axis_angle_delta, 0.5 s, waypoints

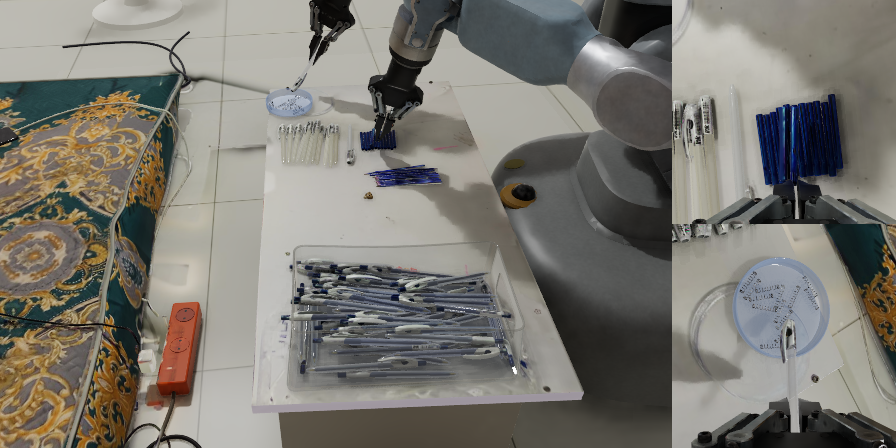R 523 -279 68, 39 3 -92, 88 -31 36, 8. L 384 -55 29, 24 -16 -96, -96 7 -26, 4. Camera 384 906 609, 6 -77 -63, -100 -7 -1

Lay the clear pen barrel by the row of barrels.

right position: 0.0 -0.1 0.0; rotation: -0.20 -0.58 -0.79 0.1; gripper: 0.3
left position: -0.1 -0.3 -1.0; rotation: -0.70 0.63 0.33 0.3; gripper: 0.0
